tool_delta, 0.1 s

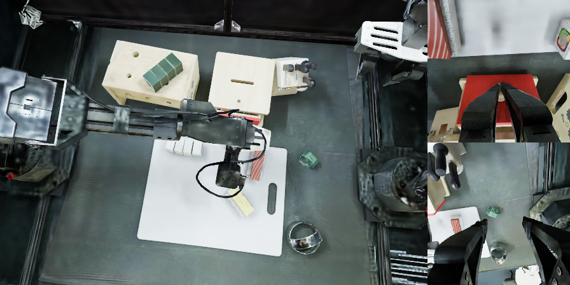R 308 479 253, 0 100 -1, 97 -1 -24, 41. L 56 660 196, 5 97 25, -99 2 14, 0. Camera 728, 0 97 25, 100 0 0

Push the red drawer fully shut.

R500500500500500500501 L490501514498499502500
